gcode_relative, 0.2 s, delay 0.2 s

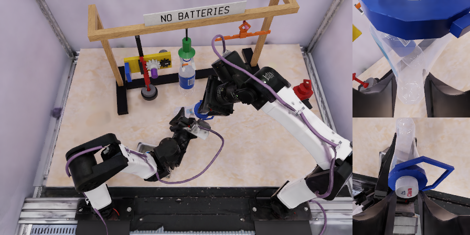R 248 -47 281, 40 40 -82, -3 -90 -44, 29. L 297 7 182, 92 -38 11, -27 -80 -54, 34. Camera -157 16 960, 49 4 -87, 1 -100 -4

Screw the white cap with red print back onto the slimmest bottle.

T1 G91 G1 X-1.2 Y0.7 Z0.0 A3.4 B3.9 C-7.1 S0.0
T2 G91 G1 X0.0 Y0.0 Z-0.2 A0.0 B0.0 C0.0 S0.0
